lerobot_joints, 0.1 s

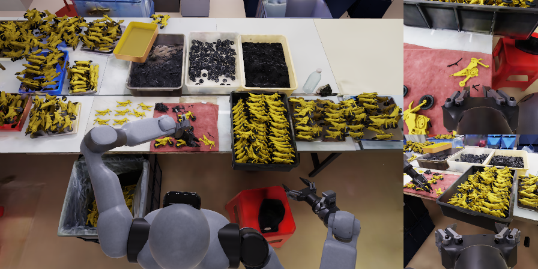R joints -132 49 108 121 51 -35 -55, 300 -451 206, 74 32 -59, 39 -92 -1, 90. L joints -39 -64 101 -78 -80 17 27, 563 -13 25, 12 -54 -83, -98 -22 0, 30. Camera -85 -47 1274, 49 1 -87, 5 -100 1
{"right_j1.pos": -131.8, "right_j2.pos": 48.9, "right_j3.pos": 108.1, "right_j4.pos": 120.8, "right_j5.pos": 51.0, "right_j6.pos": -34.7, "right_j7.pos": -54.7, "right_grip.pos": 100, "left_j1.pos": -38.9, "left_j2.pos": -64.4, "left_j3.pos": 100.7, "left_j4.pos": -78.1, "left_j5.pos": -79.6, "left_j6.pos": 16.5, "left_j7.pos": 27.0, "left_grip.pos": 34}

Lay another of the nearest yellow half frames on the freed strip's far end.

{"right_j1.pos": -131.8, "right_j2.pos": 48.9, "right_j3.pos": 108.1, "right_j4.pos": 120.8, "right_j5.pos": 51.0, "right_j6.pos": -34.7, "right_j7.pos": -54.7, "right_grip.pos": 100, "left_j1.pos": -43.5, "left_j2.pos": -60.9, "left_j3.pos": 100.8, "left_j4.pos": -82.0, "left_j5.pos": -79.4, "left_j6.pos": 18.0, "left_j7.pos": 28.6, "left_grip.pos": 28}
